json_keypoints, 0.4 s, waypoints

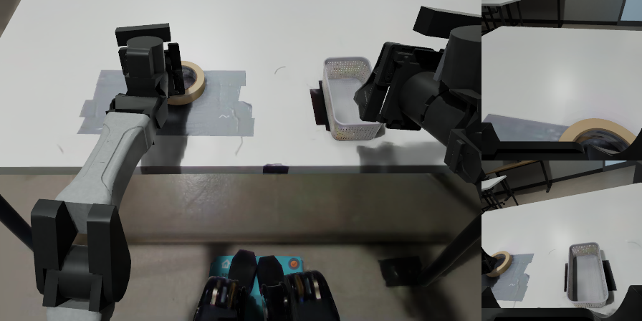R 481 -158 186, 91 18 -38, 10 -97 -23, 48. L 710 214 17, 93 14 -34, 14 -99 -2, 60. Camera 71 31 611, 58 1 -81, 0 -100 -1
{"right": {"points": [372.4, -179.2, 231.8, 477.8, -124.5, 193.5, 484.3, -190.8, 177.9]}, "left": {"points": [598.0, 196.9, 57.6, 715.6, 174.2, 16.7, 704.0, 253.6, 18.1]}}

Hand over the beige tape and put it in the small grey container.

{"right": {"points": [368.6, -179.2, 232.2, 473.4, -124.2, 192.7, 479.9, -190.3, 177.1]}, "left": {"points": [597.5, 198.4, 56.8, 715.4, 173.2, 17.1, 704.2, 254.8, 17.7]}}
